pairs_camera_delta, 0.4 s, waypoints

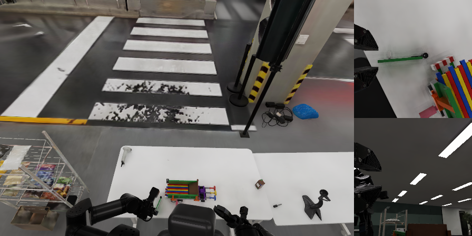R 249 558 1116, -79 -62 1, -40 52 75, 25. L -162 623 1212, 10 48 87, 90 32 -29, 29. Camera 1398, 3 -69 -72

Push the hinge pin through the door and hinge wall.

R: position x=+0 y=+0 z=+0 grip=+1 | L: position x=+7 y=+3 z=-3 rotation rx=-0.7 ry=-4.3 rz=-2.9 grip=-1
